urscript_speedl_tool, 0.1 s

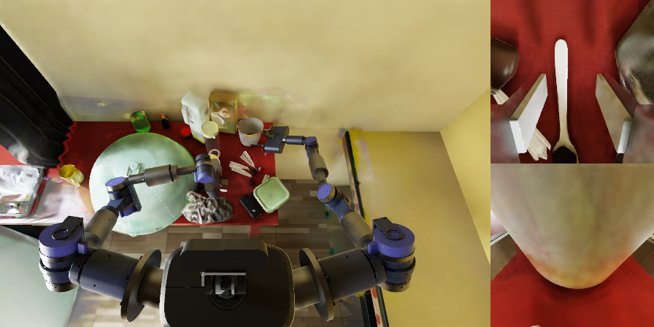R 74 1300 819, -84 44 32, 35 -1 94, 86. L -111 1292 519, 14 99 -2, -10 0 -100, 37. Camera 1332, 1 89 46, 100 -1 0

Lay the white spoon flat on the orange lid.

speedl(in_tool([0.000, 0.000, 0.000, 0.00, 0.00, 0.00]), a=5) # right
rq_move(54) # right
speedl(in_tool([0.000, 0.000, 0.000, 0.00, 0.00, 0.00]), a=5) # left
rq_move(158) # left
